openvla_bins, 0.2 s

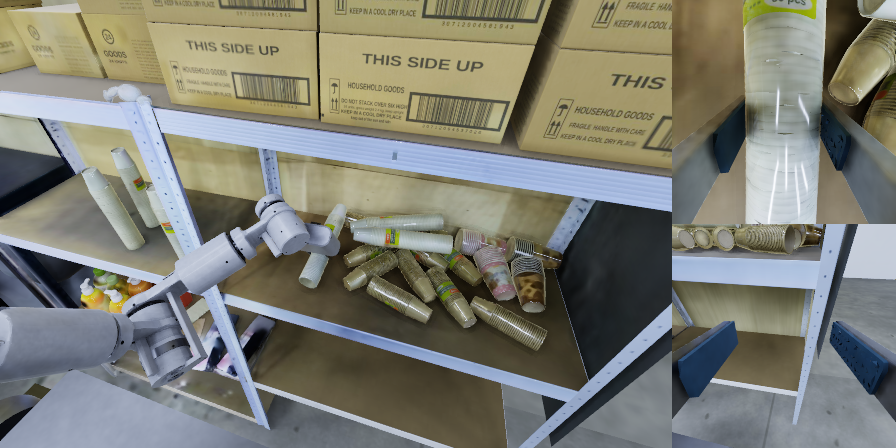R 411 472 547, 14 -40 91, 99 8 -11, 77. L -42 82 887, 26 36 90, 93 15 -33, 45. Base. Head 17 39. Camera 684, 0 -78 -63

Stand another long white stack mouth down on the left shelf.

128 128 128 128 128 128 207 120 117 121 159 150 112 104 128 128 128 128 128
